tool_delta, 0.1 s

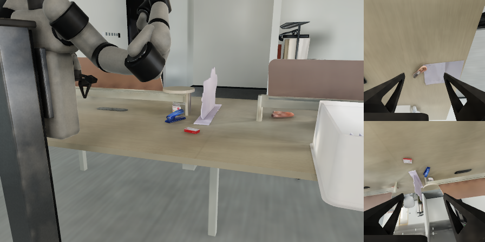R -113 37 1096, 15 82 55, -91 -11 41, 89. L -498 240 1298, 1 100 -1, -36 0 -93, 89. Camera 389, 0 26 96, 100 0 0

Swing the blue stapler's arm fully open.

R493499507489500517499 L499492504500507499499
